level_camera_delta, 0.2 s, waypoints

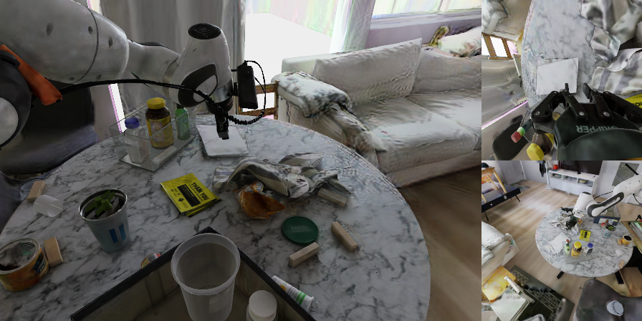R -43 459 807, 9 91 39, 6 39 -92, 41. Camera 571, 1 58 82, 100 -1 0

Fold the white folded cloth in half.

R500508503500500500501
